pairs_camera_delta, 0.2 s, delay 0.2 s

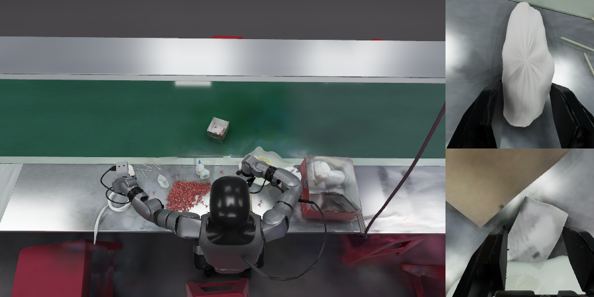R 96 161 1230, -9 57 82, -76 -56 31, 48. L -432 140 1229, -13 -6 99, 98 -19 11, 38. Camera 1167, 1 -47 -88

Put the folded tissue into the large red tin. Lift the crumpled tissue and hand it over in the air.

R: position x=-27 y=-3 z=-4 grip=-26 | L: position x=+20 y=-21 z=-34 rotation rx=+1.0 ry=+2.4 rz=+4.0 grip=-25
